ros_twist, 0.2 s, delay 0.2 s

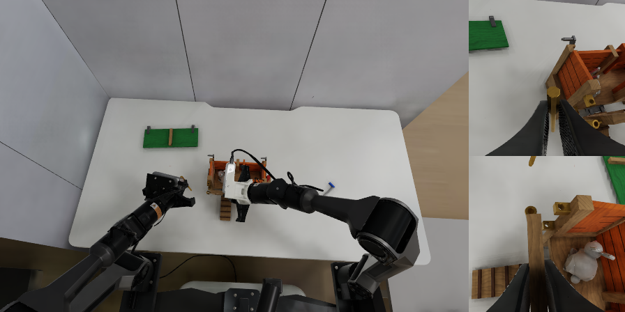R 226 62 126, 21 64 -74, 97 -5 23, 11. L 237 197 168, 72 -38 -57, -25 -92 29, 8. Camera -32 36 968, 42 1 -91, 4 -100 1

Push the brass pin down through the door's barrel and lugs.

right_twist: {linear: {x: 0.000, y: 0.000, z: 0.000}, angular: {x: 0.00, y: 0.00, z: 0.00}}
right_gripper: {position: 0.000}
left_twist: {linear: {x: 0.009, y: -0.073, z: 0.042}, angular: {x: 0.27, y: -0.31, z: -0.58}}
left_gripper: {position: 0.001}
